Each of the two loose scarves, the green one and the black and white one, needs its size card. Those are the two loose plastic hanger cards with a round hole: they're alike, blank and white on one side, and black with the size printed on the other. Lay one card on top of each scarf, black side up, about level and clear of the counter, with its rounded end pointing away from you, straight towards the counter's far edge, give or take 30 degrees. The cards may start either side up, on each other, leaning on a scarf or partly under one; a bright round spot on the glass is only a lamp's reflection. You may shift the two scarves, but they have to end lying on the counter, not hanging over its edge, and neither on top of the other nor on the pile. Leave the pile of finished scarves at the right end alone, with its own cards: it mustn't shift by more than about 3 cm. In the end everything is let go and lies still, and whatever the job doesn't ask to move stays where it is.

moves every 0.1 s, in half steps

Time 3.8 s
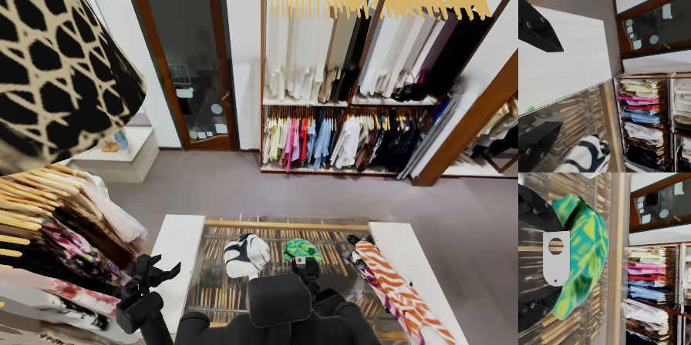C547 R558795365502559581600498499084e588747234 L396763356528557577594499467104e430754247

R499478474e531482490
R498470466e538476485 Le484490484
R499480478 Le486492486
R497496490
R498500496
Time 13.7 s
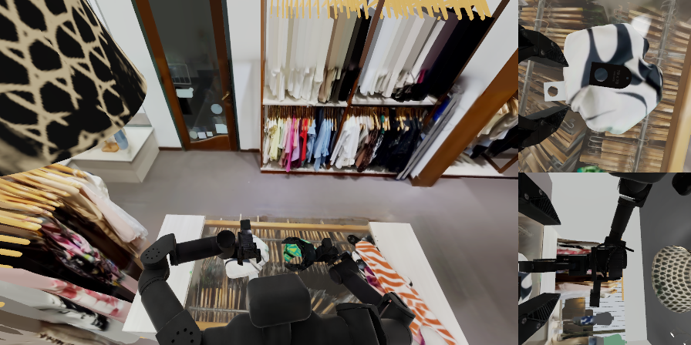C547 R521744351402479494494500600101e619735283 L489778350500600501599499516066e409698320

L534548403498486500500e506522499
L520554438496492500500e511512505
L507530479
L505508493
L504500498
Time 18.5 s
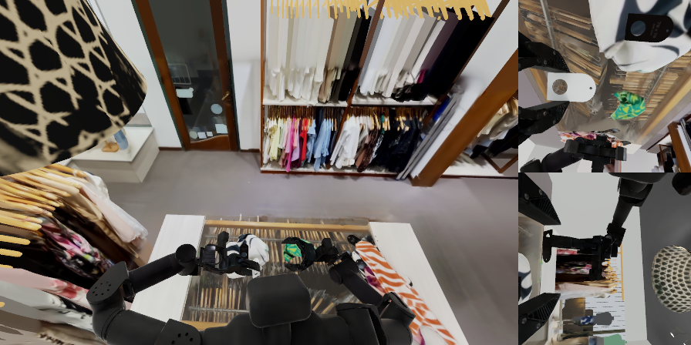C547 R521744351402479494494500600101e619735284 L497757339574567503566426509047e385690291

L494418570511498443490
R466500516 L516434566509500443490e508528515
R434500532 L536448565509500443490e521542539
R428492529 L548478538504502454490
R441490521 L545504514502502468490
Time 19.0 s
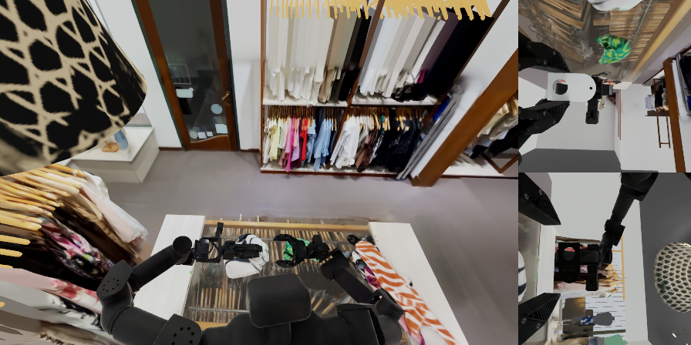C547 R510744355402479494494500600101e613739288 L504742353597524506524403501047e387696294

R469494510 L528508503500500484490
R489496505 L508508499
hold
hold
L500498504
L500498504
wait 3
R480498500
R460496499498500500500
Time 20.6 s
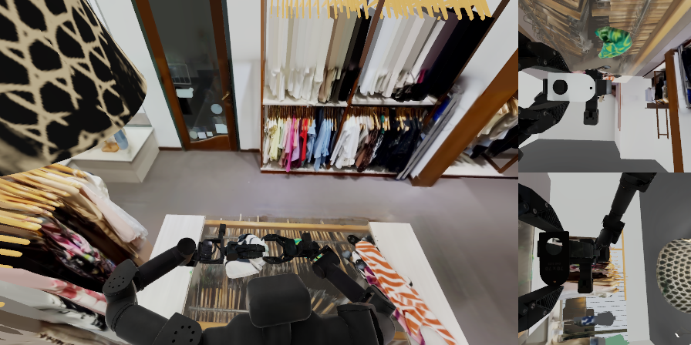C547 R499742356402480494494501600084e609741291 L506743353598520507520402502047e389698296

R500498500500500500485
R500498498500500500486
R500498498500500500486
R500498498502500500486
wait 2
L498502500502500500518
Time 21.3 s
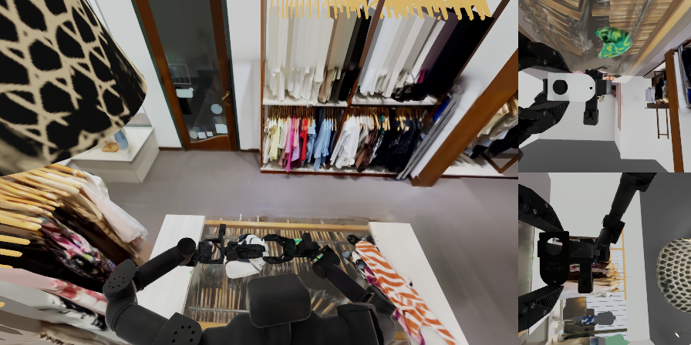C547 R499742356402480494494501600083e609741291 L506743353598520506520402502048e389698296

L498502500502500502518
L496500500500500502515
L494498499500500500506
R516506504499500488490 L460496499
R534512506499500474490 L428496499
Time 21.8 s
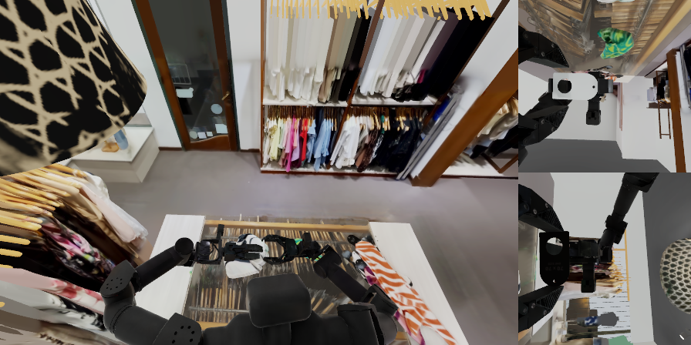C547 R501743356401486494494502600083e612738291 L502743352598520505520402502063e388697294

R558518517502500454490 L423502507502498502533
R570522521501500442490 L437506506502498502533
R577520528504500438490 L465504504500498500526
R575520527504500438490 L485502504500498500510
R573520529504502438490
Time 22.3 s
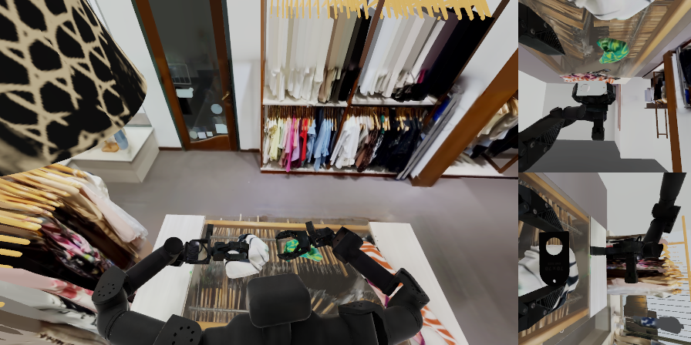C547 R518751361407536494496505600083e627718296 L492743353598520507520402502097e385695290

R573520531504502438490e517448526
R571520531503500440490e502464532
R567516532505502442490
R565520532505502442490
R563522530503500442490
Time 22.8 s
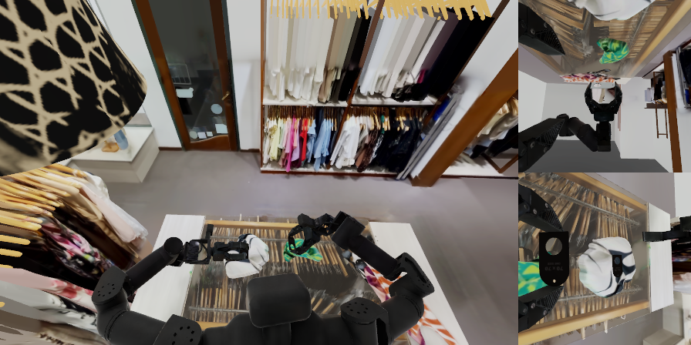C547 R538760368441580496500505600083e627708305 L491743353598520507520402501097e385695290

R561526530503502440490
R557530529503502440490
R553536527503500442490
R553542527503502440490
R538540517502502452490
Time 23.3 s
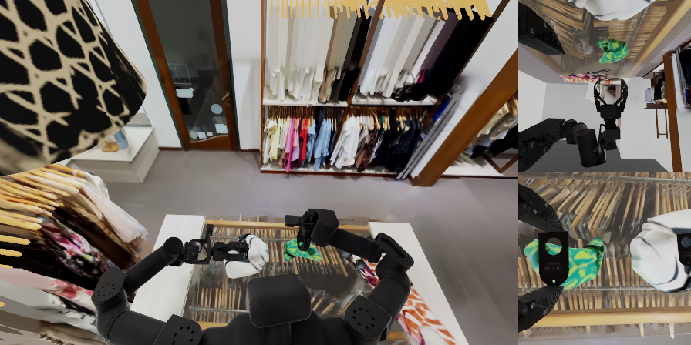C547 R553770375489599499504501600083e618702321 L491743353598520507520402501097e385695290

R519534508502500466490
R511518505502500484490
R502506502
R504498502
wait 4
R492514501
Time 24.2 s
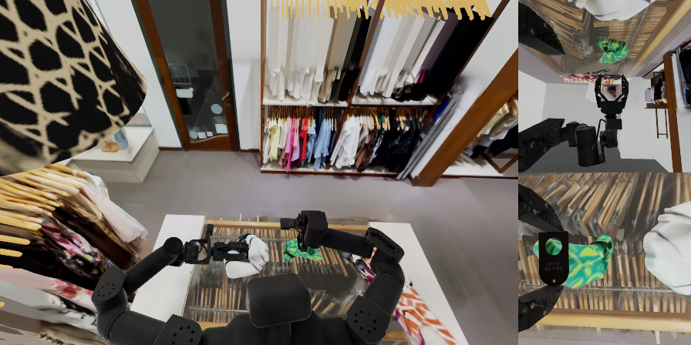C547 R554773376500600500504500600083e613700325 L491743353598520507520402501097e385695290

R480530502
R470554500
R468568500
R478560495
R489546495
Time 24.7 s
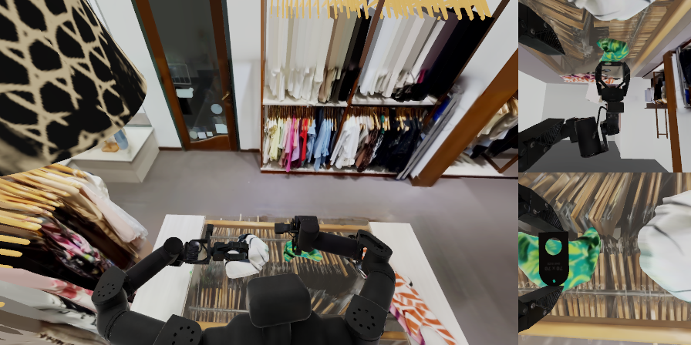C547 R549785376500600500504500600083e608707327 L491743353598520507520402501097e385695290

R496528500
R498518500
R498508500500502500514
R498504500500502498508
R498500500500500500518
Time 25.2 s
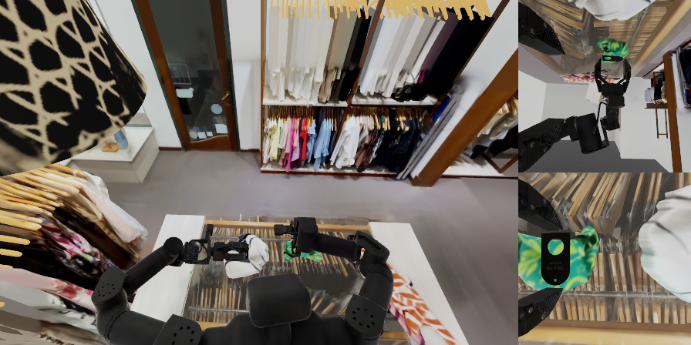C547 R548788376500600500505500600091e607708327 L491743353598520507520402501097e385695290

R500498500500498500514
R502484500500500500510
R500470500500500500505
R505450505
R513436506
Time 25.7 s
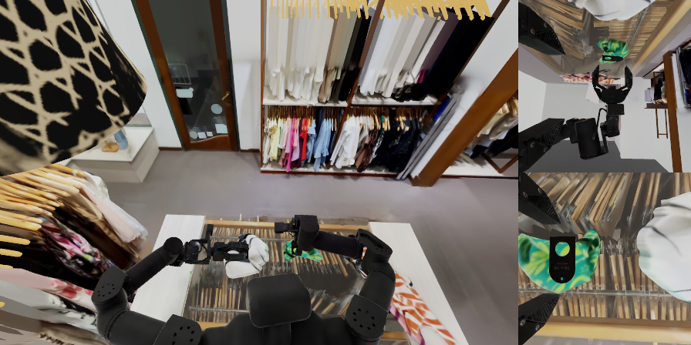C547 R549781376500600499505501600103e608705327 L491743353598520507520402501097e385695290

R538412515e531456494
R560396519e544444483
R558414523
R544438519
R521472509
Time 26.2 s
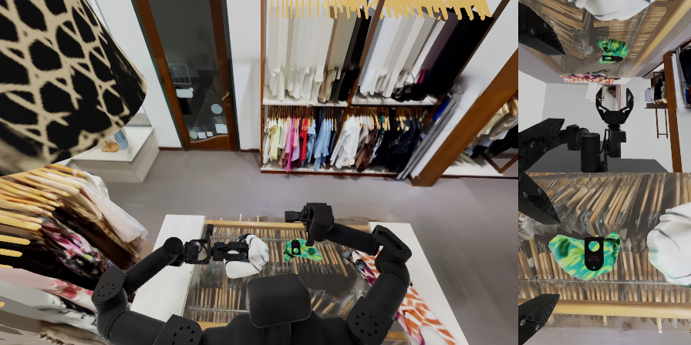C547 R560763379500600500505500600103e616695324 L491743353598520507520402501097e385695290

R507490505
hold
hold
hold
hold
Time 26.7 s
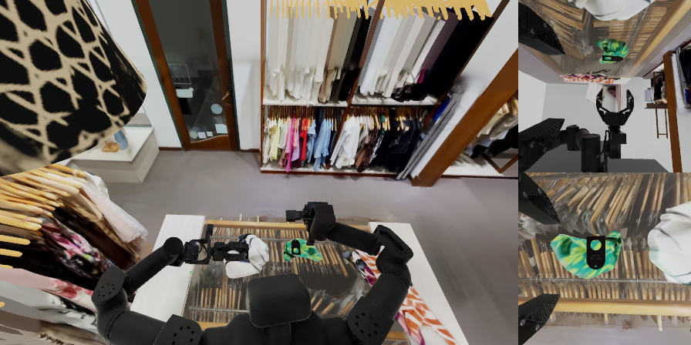C547 R561762380500600500505500600103e616694324 L491743353598520507520402501097e385695290

hold
hold
hold
hold
hold
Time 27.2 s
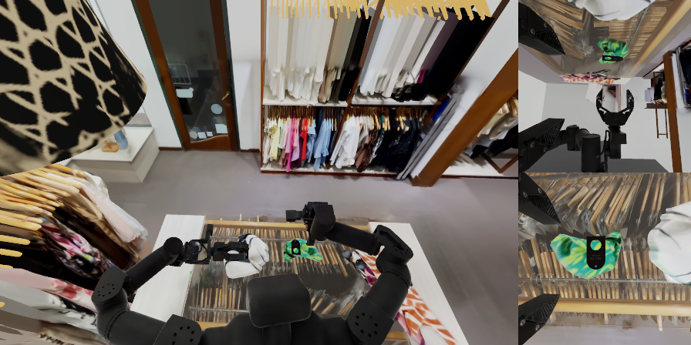C547 R561762380500600500505500600103e616694324 L491743353598520507520402501097e385695290

hold
hold
hold
hold
hold
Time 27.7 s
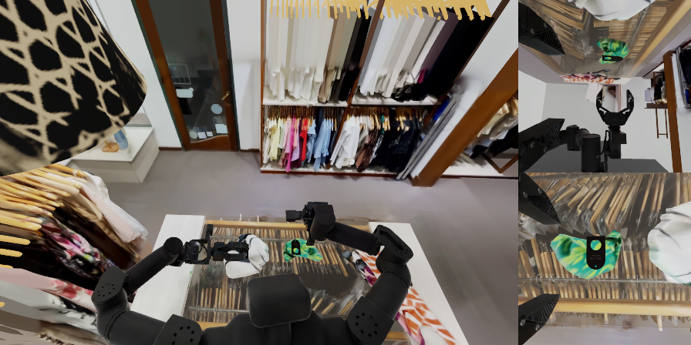C547 R561762380500600500505500600103e616694324 L491743353598520507520402501097e385695290

done
